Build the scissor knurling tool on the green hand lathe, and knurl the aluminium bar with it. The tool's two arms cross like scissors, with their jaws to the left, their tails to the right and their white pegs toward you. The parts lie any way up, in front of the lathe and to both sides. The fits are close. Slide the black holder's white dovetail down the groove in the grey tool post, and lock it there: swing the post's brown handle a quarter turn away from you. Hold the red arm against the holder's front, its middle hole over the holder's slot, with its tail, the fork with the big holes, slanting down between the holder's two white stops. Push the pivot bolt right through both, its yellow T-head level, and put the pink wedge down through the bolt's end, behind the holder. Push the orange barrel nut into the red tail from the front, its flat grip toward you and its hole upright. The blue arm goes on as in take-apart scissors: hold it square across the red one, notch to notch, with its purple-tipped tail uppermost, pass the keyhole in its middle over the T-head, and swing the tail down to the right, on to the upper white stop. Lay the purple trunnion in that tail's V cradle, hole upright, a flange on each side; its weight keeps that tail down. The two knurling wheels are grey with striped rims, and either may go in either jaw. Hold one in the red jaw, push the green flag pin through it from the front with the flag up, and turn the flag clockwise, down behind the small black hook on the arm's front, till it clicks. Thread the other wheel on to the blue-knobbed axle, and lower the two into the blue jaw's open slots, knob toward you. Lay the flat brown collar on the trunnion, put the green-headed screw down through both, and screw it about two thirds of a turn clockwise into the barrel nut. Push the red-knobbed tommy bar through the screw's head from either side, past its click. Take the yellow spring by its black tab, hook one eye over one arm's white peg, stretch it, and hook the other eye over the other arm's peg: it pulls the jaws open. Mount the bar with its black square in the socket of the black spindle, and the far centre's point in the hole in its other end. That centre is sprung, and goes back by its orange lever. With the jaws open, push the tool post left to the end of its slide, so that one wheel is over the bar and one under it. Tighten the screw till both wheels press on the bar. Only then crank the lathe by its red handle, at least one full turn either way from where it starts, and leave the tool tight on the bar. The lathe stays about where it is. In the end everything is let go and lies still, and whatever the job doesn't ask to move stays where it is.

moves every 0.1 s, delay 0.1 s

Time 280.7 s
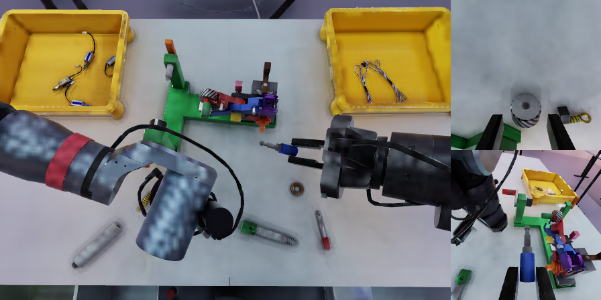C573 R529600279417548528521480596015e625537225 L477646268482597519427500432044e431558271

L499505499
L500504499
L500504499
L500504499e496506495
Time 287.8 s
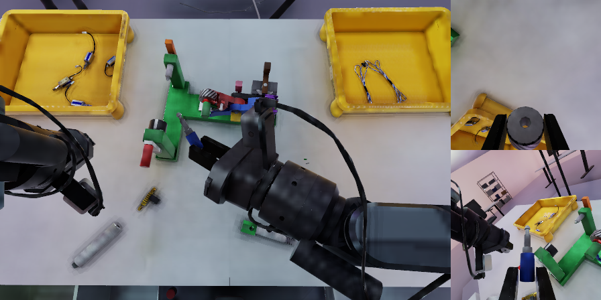C573 R490593279417519552553553566016e606565238 L429621279483597518426500432036e389523251

hold
hold
hold
L502500499500499500490e500501500
L506500498499496497490e500502499
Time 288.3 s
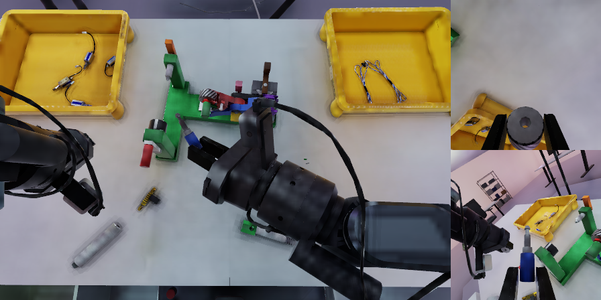C573 R490593279417519552553553566016e606565239 L429621279483597519427500432036e389523251

L513500495498493493490e499503498
L518498494497489491490e498503496
L522495493495486488490e497504495
L528493494495484485490e496504493
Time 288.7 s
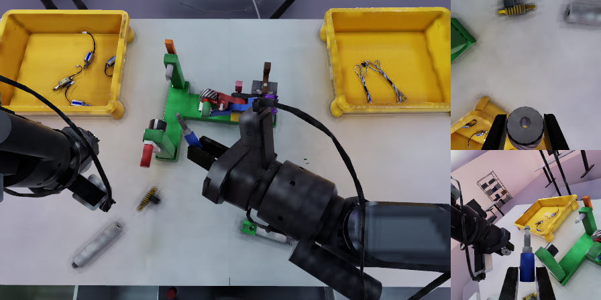C573 R490593279417519552553553566016e606565239 L435620278492599513436505423036e388524250

L529489495495481485490e496504492
L532485496493480483490e496504492
L535480498493480481490e495503490
L533476502493478481490e495503489
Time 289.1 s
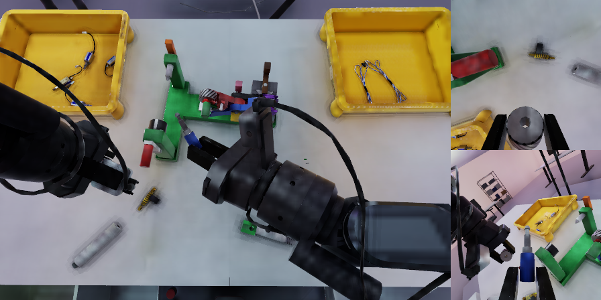C573 R490593279417519552553553566016e606565239 L449614276515599505462511408036e387525246

L532472503492478481490e495502489
L530468505492478481490e495501489
L528465508492479482490e495500489
L525464509492481482490e496500490
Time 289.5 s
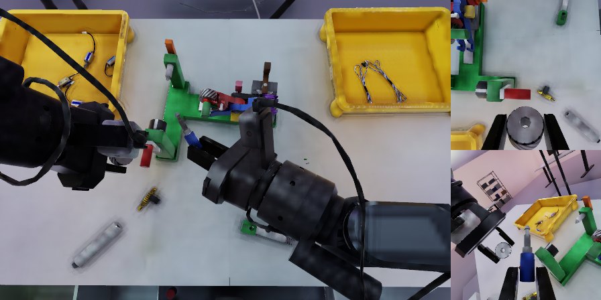C573 R490593279417519552553553566016e606565239 L463601278542591503497505400036e384525242

L522463510492482483490e496499489
L517464510492483484490e496498489
L514466510494486486490e496498490
L509471508494488488490e497498491
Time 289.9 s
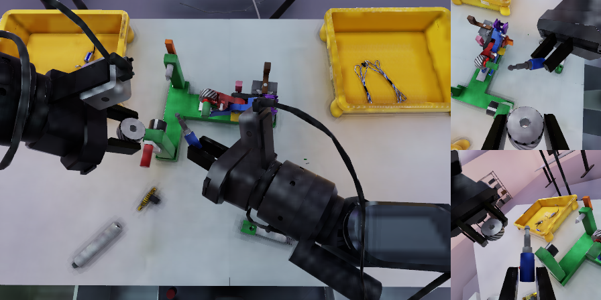C573 R490593279417519552553553566016e606565239 L473585282562578507522491403036e383525238

L507476506495490490490e498498493
L504483505496493493490e498498495
L503490503498496496490e499499498
L500497502e500500499
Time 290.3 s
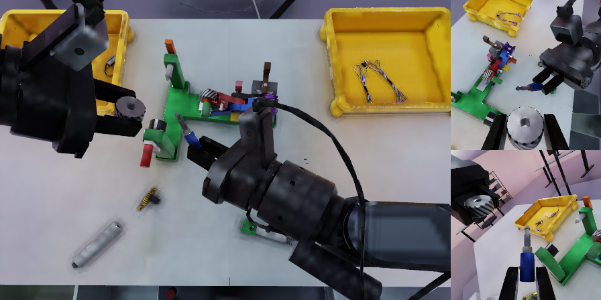C573 R490593279417519552553553566016e606565239 L476575284571570510532482407036e382524235

hold
hold
hold
hold
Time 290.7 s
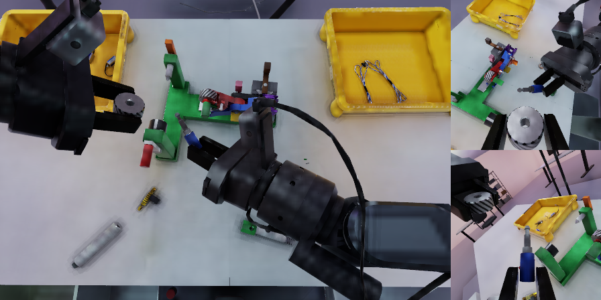C573 R490593279417519552553553566016e606565239 L476575285571569511533481407036e382525235

L503502499497498497490e500506500
L512504500491493489490e501521498
L520506504483485479490e503541493
L522510508476479472490e506554485
L520513512473475468490e511560477
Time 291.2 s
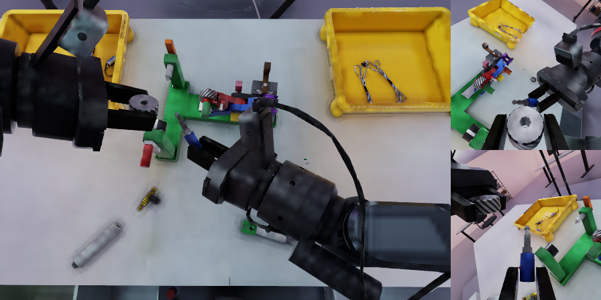C573 R490593279417519552553553566016e606565239 L481576286583555512540459418036e383535232

L514517514471473469490e516559470
L506520513472474472490e519551468
L501520511478479478490e518538471
L499515507485487487490e513523481
